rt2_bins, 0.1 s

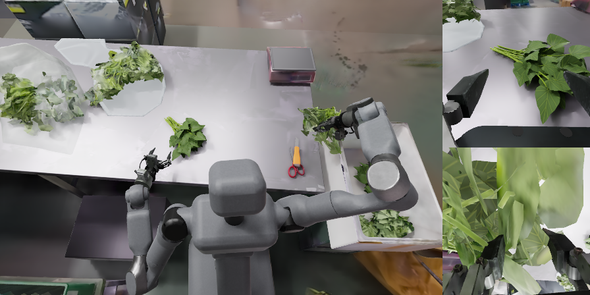R 441 -450 248, 38 32 -87, -55 83 7, 48. L 416 336 132, 92 -25 -30, -27 -96 -2, 88. Camera -182 50 1251, 47 -2 -88, -5 -100 -1

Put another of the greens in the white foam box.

0 127 122 128 127 128 126 137 128 128 128 128 128 128 0
